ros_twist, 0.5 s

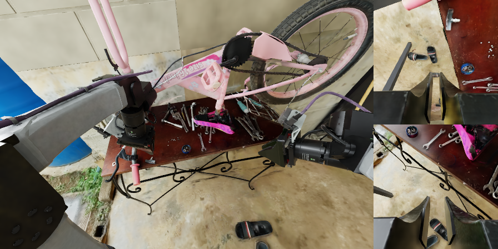R 344 -194 150, 50 76 -42, 83 -55 0, 23. L 313 191 148, -1 20 -98, 100 1 0, 10. Camera 54 -2 558, 68 14 -72, 13 -99 -7

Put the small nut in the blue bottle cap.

right_twist: {linear: {x: 0.000, y: 0.000, z: 0.000}, angular: {x: 0.00, y: 0.00, z: 0.00}}
right_gripper: {position: 0.023}
left_twist: {linear: {x: 0.153, y: -0.209, z: -0.108}, angular: {x: -0.53, y: -0.13, z: -0.17}}
left_gripper: {position: 0.007}
